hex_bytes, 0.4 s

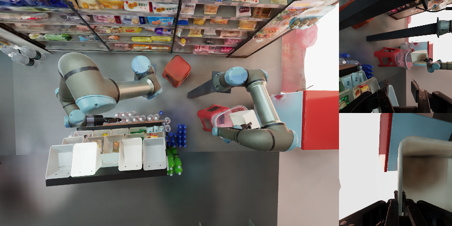R 829 1215 -143, 87 32 39, -29 95 -13, 7. L -318 1031 -85, 82 57 -1, 57 -82 -2, 48. Camera 940, 6 100 -3, 100 -6 0

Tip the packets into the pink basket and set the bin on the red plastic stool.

75258F76A3B6899877FFB800800800800800800725
